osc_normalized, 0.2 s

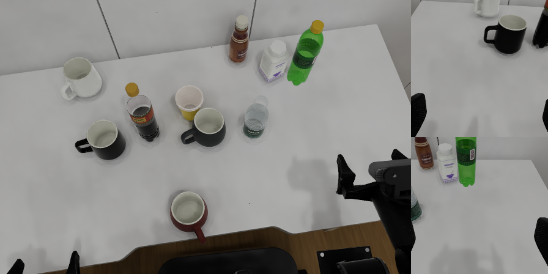R 204 -328 260, 90 -9 -42, -7 -100 6, 100. L 110 312 193, 87 -3 -49, -1 -100 4, 100. Camera 27 19 895, 39 -6 -92, -14 -99 0

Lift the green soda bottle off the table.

[0.303, -0.071, 0.056, -0.058, -0.055, -0.028, -1.00, 0.000, 0.000, 0.000, 0.000, 0.000, 0.000, -1.00]
